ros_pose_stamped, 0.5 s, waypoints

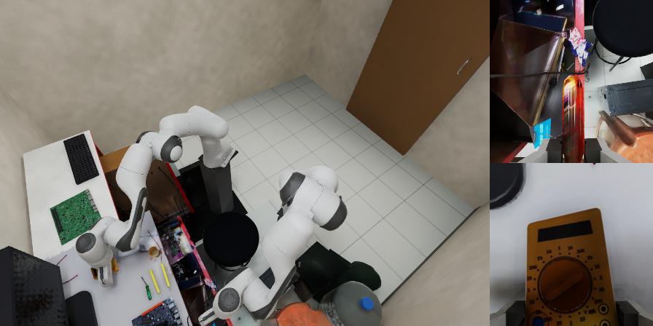R 781 -206 260, 11 -7 -99, -50 -87 0, 62. L 592 299 257, 8 -12 -99, -93 34 -12, 16. Camera 624 441 1429, -46 -36 -81, -62 78 0
right_pose: {position: {x: 0.7811, y: -0.2057, z: 0.2604}, orientation: {x: 0.965, y: -0.256, z: 0.063, w: 0.018}}
right_gripper: {position: 0.0621}
left_pose: {position: {x: 0.5923, y: 0.2987, z: 0.2569}, orientation: {x: 0.571, y: -0.818, z: 0.074, w: 0.001}}
left_gripper: {position: 0.0159}

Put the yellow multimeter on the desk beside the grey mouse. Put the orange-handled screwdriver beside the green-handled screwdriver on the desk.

right_pose: {position: {x: 0.7829, y: -0.2054, z: 0.2493}, orientation: {x: 0.964, y: -0.256, z: 0.064, w: 0.019}}
right_gripper: {position: 0.0216}
left_pose: {position: {x: 0.5924, y: 0.2988, z: 0.2569}, orientation: {x: 0.571, y: -0.818, z: 0.074, w: 0.002}}
left_gripper: {position: 0.0000}
